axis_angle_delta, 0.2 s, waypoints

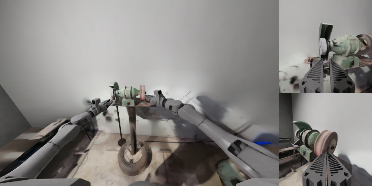R 616 -42 126, 83 54 -17, 56 -81 15, 0. L 599 320 87, 96 -28 -7, -28 -96 0, 25. Base. Camera -111 23 490, 91 1 -41, 0 -100 0

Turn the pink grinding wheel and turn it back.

right position: -0.2 0.0 0.8; rotation: -0.15 0.99 0.03 0.4
left position: 0.0 0.0 0.0; rotation: -0.51 0.33 0.79 0.1; gripper: 2.6
base: 0.0 0.0 0.0
